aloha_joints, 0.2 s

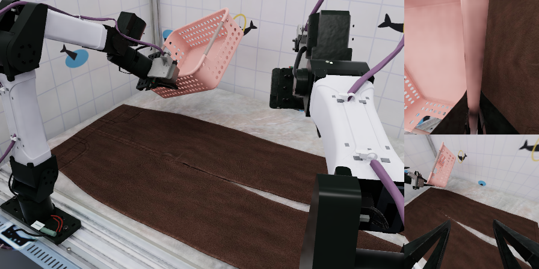R joints 27 61 64 -30 -5 0, 308 -140 302, 76 46 -46, 50 -86 -4, 73. L joints 4 94 68 -21 32 85, 437 255 169, 63 -47 -62, -74 -14 -66, 6. Camera -336 -360 613, 71 48 -52, 56 -83 0
[0.075, 1.636, 1.183, -0.367, 0.552, 1.487, 0.06, 0.467, 1.071, 1.117, -0.530, -0.093, 0.001, 0.79]

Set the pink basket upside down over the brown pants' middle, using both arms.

[0.019, 1.472, 0.994, -0.025, 0.666, 1.363, 0.00, 0.519, 1.118, 1.267, -0.657, -0.149, 0.035, 0.77]
